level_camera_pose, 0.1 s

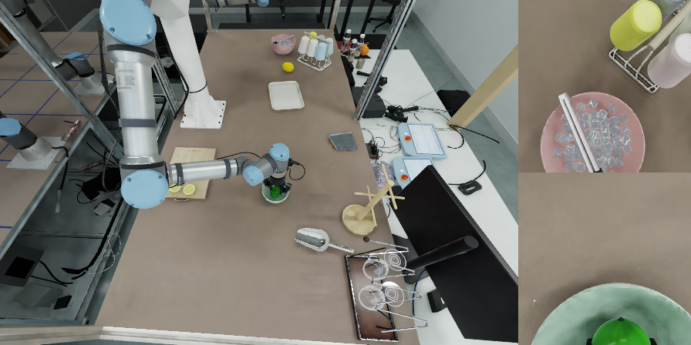R 61 972 546, 0 100 0, 91 0 -40, 49. L 166 731 1909, 18 98 0, -2 0 -100, 88. Camera 1009, -2 83 56, 100 3 0
R515743386500600500591500460049 L541683727518598500498500400088

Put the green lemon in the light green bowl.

R515742387500600500591500460063
